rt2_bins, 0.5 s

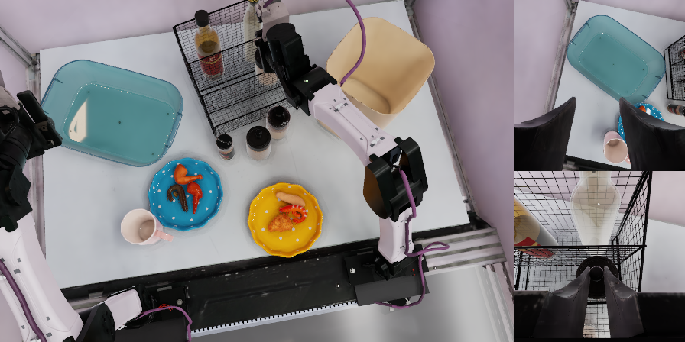R 553 -94 195, 87 17 -46, 21 -98 2, 16. L 352 371 385, 80 15 -58, 18 -98 0, 54. Camera 25 17 1046, 26 -4 -97, -17 -99 -1

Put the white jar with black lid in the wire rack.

0 124 126 113 126 132 128 255 128 128 128 128 128 128 93
